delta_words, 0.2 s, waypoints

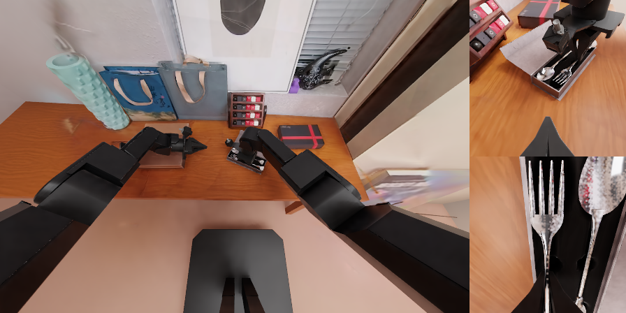R 63 611 330, 3 100 -4, 45 2 89, 4. L -130 546 365, 90 40 18, 19 1 -98, 0. Base. Camera 649, 0 86 50, 100 -1 0

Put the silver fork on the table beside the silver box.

R left 12 up 12 near 35 tipaway 2 tipleft 2 close 4 L right 0 tipaway 1 B499500500
